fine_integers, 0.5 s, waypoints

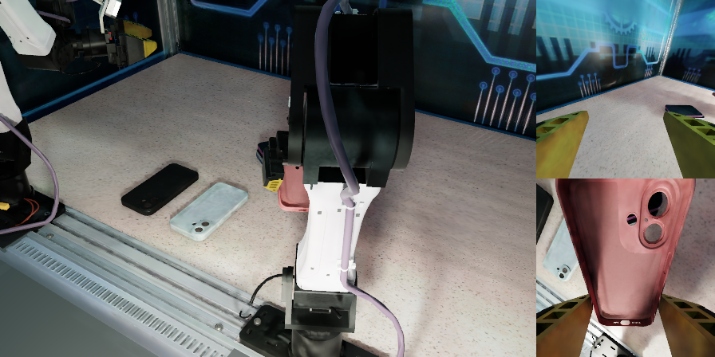R 208 -167 95, 13 26 -96, 61 -78 -12, 74. L 380 303 195, 76 -65 -4, -65 -76 6, 92. Camera -371 -460 556, 70 43 -57, 53 -85 1
20759,-16661,9453,-27712,-9296,-3120,7376,38021,30285,19494,18501,-6268,17435,9220

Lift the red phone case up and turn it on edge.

24470,-11622,14553,-22247,-10721,-8153,3306,36351,25651,20583,17631,-7247,16715,9300
